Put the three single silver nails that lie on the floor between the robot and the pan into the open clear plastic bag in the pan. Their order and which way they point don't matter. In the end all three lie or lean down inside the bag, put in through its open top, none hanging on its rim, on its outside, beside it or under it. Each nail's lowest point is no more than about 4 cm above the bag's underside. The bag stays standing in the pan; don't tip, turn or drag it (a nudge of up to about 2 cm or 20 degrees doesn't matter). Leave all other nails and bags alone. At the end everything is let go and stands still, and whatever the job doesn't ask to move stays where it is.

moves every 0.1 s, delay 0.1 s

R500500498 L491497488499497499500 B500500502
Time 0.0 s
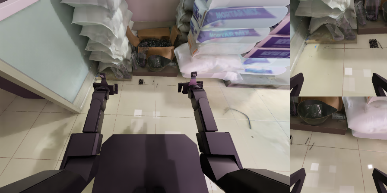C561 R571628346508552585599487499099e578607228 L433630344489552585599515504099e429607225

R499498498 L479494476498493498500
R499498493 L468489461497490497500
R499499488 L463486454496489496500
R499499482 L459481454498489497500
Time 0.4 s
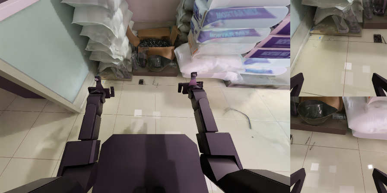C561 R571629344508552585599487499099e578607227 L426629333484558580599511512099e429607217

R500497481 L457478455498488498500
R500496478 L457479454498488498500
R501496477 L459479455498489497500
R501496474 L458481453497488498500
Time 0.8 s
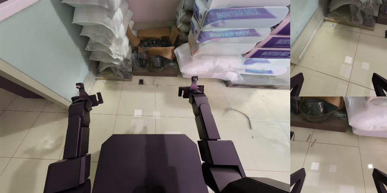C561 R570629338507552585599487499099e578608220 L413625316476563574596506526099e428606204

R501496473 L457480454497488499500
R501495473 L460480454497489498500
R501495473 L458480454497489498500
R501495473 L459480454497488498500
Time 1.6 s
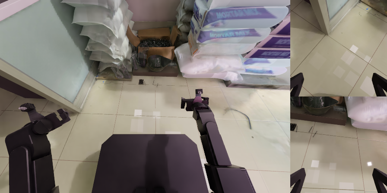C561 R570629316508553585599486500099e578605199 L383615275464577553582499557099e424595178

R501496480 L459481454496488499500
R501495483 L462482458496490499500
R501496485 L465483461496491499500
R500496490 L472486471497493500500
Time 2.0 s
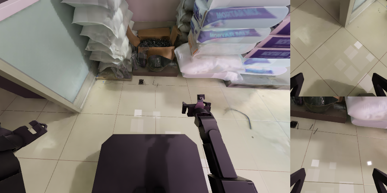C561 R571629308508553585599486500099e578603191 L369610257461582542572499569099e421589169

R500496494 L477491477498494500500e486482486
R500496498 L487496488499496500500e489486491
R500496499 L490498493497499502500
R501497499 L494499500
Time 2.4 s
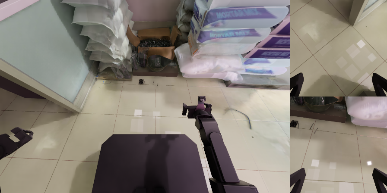C561 R570629306508553585599486500099e578603189 L364607250460583538568500574099e418584164

R501497499 L494499500
R500497499 L494499501
R500497499 L495499500
L496499500
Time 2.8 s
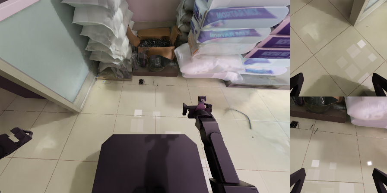C561 R571628306508552585599487499099e578603189 L363607250459583537568500574099e417583164

L498499500
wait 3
R500507500e500507500 L499507500e500507500
R500514500e500514500 L499514500e500514500
R500521500e500520500 L499520500e500521500
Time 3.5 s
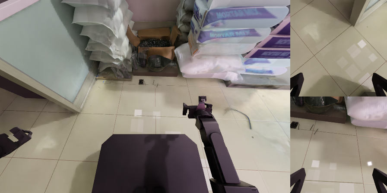C561 R571628306508552585599487499099e578603188 L363607250459583537568500574099e417583164

R500526500e500526500 L500526500e501526500
R500531500e500530500 L500530500e501531500
R500535500e500534500 L500534500e501534500
R500539499e500538500 L500537499e501538500
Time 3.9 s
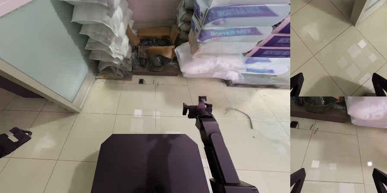C560 R573629313508551585599487498099e579603195 L364608259459583538569501573099e418584172

R500543499e500542500 L502539500e500542500
R500544498e500546500 L503542499e500545499
R500544499e501550500 L505544499e499548498
R499544499e501554500 L505544498e497550498
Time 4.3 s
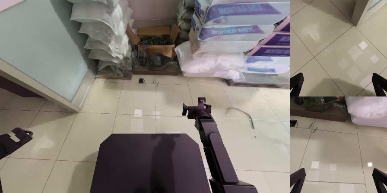C560 R569633312506551586599487500099e577605194 L359612253457583537567502575099e417586168

R498544499e501558500 L505542499e494553498
R498543500e501562500 L505542499e492555497
R497543500e502566500 L506543500e490557497
R498535500e503562500 L506536500e488553496
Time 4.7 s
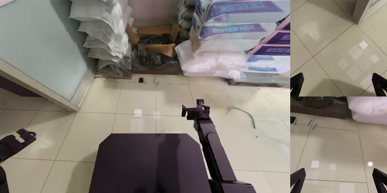C560 R574634313508551586599487499099e579601195 L362612258458583537568502573099e421584173

R497528501e503559500 L506529500e486549496
R497529502e503563500 L505531500e486552495
R497526502e503560500 L504527501e486549495
R497530502e503564500 L504531501e486553495
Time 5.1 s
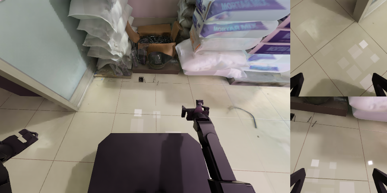C560 R570634310508552585599487499099e575600193 L359612255458583537568502574099e418583170

R497527502e503561500 L505529501e486550495
R497531502e503565500 L505533500e486554495
R497528502e503562500 L505530501e486551495
R497525502e503559500 L505527500e486548495
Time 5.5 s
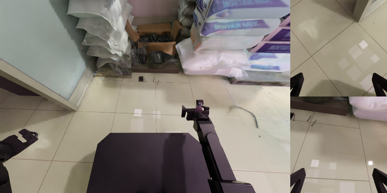C560 R574637307508552585599487499099e580603190 L363615252458583537568502573099e422587167

R497528502e503563500 L505531500e486552495
R497526502e503560500 L504527501e486549495
R497524502e503558500 L504526500e486547495
R497522502e503556500 L505524501e486545495
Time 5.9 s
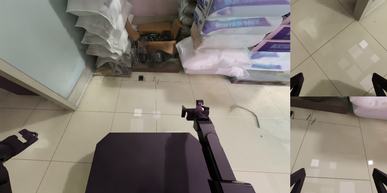C560 R576638310508552585599487499099e581603192 L365616254458583537568502574099e424587170

R497520502e503554500 L505522501e486543495
R497520502e503552500 L504521501e486542495
R497521502e503550500 L504518503e486540496
R497521502e503548500 L503517503e486538496
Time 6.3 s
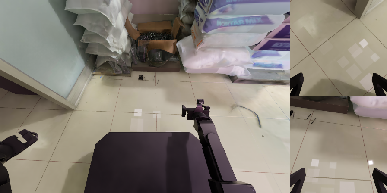C560 R573633311508552585599487499099e579600194 L362613255459584536567501574099e421584171

R497521501e503546500 L503516503e487536496
R497520502e503544500 L503516502e488535496
R497521501e503542500 L503517502e489533496
R497521501e502540500 L503517502e490532496
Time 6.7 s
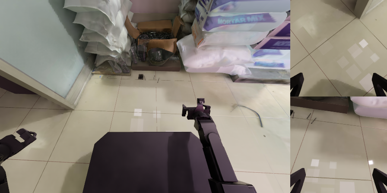C560 R572634310509552585599487498099e577604192 L362614256459584536567501574099e419587171

R498521501e502538500 L503517501e491531496
R498521501e502536500 L503517501e492529496
R498521501e502534500 L503517501e493528496
R498521501e502532500 L504517502e494527497
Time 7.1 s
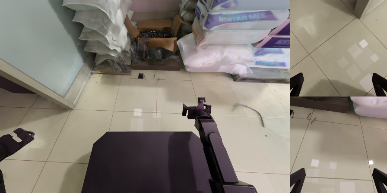C560 R573632310509552585599487498099e579604193 L363612255459584536567501574099e419586170

R498520501e502529500 L504516502e495525497
R498519500e502527500 L503515501e496522497
R499518501e501524500 L503514501e498520497
R499519500e500521500 L503514501e499519498
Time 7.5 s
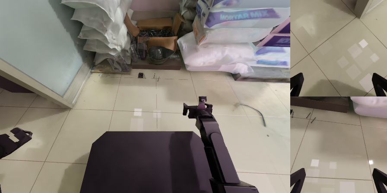C560 R575624310508552585599487499099e582599192 L365604253458584536567501575099e421580168

R498519500e500518500 L504514501e501517499
R498516500e500515500 L504511501e501514499
R498513500e500512500 L504508501e501511499
R499510500 L504505501
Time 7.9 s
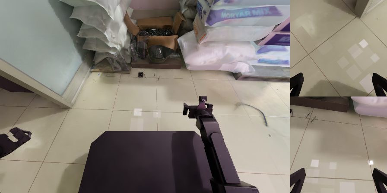C560 R573629312509552585599487498099e579603194 L362608256459584536567501574099e417584171

R498507500 L504502501
R498504500 L504500501
R498503500 L504499501
R499503500 L504499501
R499503500 L504499501
R499502500 L504499501
R499503500 L503499501
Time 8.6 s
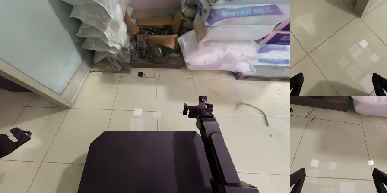C560 R572627312508552585599487499099e579601194 L362606255458583536567501575099e418582170

R499502500 L503500500
R499502500
R499502500
hold
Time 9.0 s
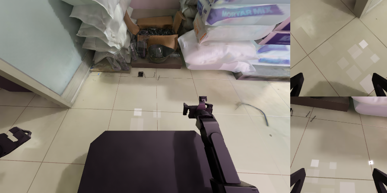C560 R572627312508552585599487499099e579601194 L363606255458583537567501574099e418582170

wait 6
B505499496
B510497492
B515496488
B518495487
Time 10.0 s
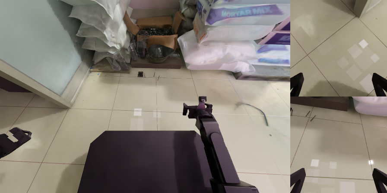C560 R572627312508552585599487499099e580601194 L363606256458583537567501574099e418582170

B520494486
B520493487
B520493487
B520493487
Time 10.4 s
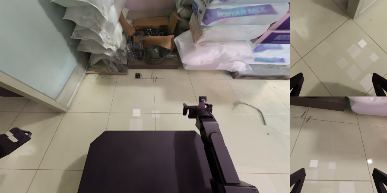C560 R573626311510552585599487497099e578600193 L363605259459583537569501572099e416581173

B520494487
B520494486
B520494486
B520494486
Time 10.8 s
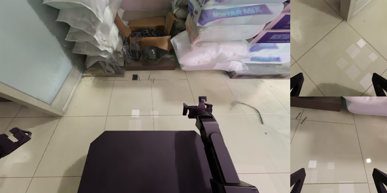C560 R572629312509552585599487498099e578603195 L362607259459583537568501573099e416583173

B520493487
B520493487
B520493487
B520494487
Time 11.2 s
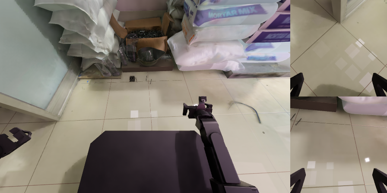C560 R575628312509552585599487498099e581602194 L365607257459583537568501573099e419583171

B520494486
B520494486
B520494486
B520493487
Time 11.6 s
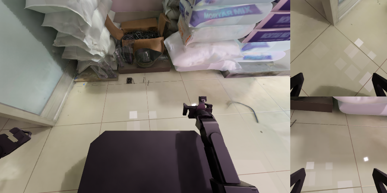C560 R573628312508552585599487499099e581602194 L364607255458583536567501574099e420583170

B520493487
B520493487
B520494487
B521494486
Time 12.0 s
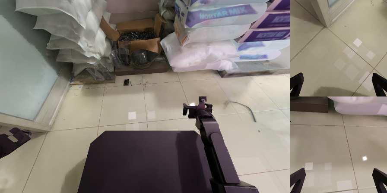C561 R572627310508552585599487499099e579601193 L363606253458583536567501574099e418582168

B520494486
B520494487
B520494487
B520494487
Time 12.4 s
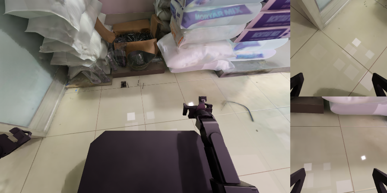C560 R573628312509552585599487498099e579602194 L364606257459583537568501573099e418582171

B520494487
B520494487
B520494486
B521494486
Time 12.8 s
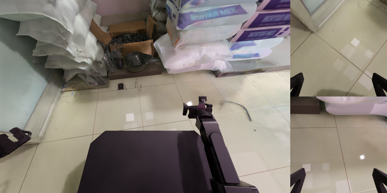C560 R574625311509552585599487498099e580599193 L364603256459583537568501573099e418579170

B521493486
B521493487
B520493487
B520494487
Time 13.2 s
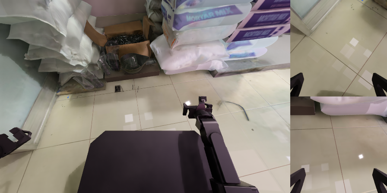C560 R576630311508552585599487498099e583604193 L367608256459583537568501574099e421585170

B520494487
B520494486
B520494486
B520494486
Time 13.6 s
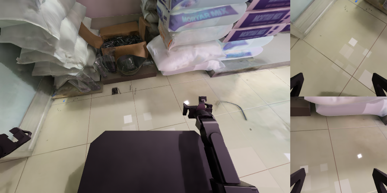C560 R573629309509552585599487497099e578603191 L363607257459583537569501573099e416584170

B520494487
B520494487
B520494487
B520494487
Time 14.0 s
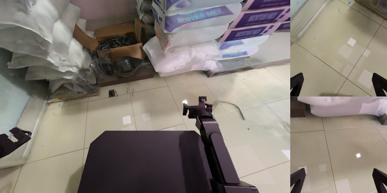C561 R572630310507552585599487499099e580604192 L363609252458583536567501574099e419585167

B521494487
B521494487
B521494487
B520494486
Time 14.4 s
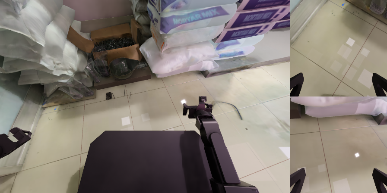C560 R575623310508552585599487499099e582597192 L366602254458583537567501574099e420578169

B520494486
B520494486
B520494487
B520494487
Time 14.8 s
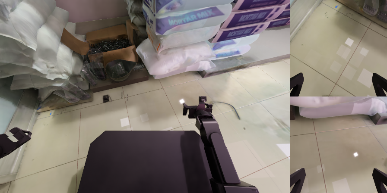C560 R574627311509552585599487498099e580601194 L365605257459583537568501573099e419582171

B520494487
B520494487
B521494486
B521494486
